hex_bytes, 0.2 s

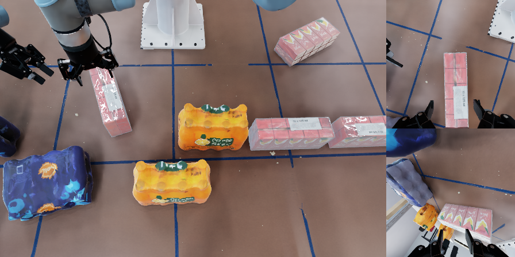R -418 634 461, 72 60 -35, 7 44 90, 51. L -262 629 451, 0 100 0, 93 0 36, 88. Camera 791, 4 90 42, 100 -5 0

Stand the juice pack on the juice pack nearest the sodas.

7E57CD78B80080080000C8077F980480080080000A
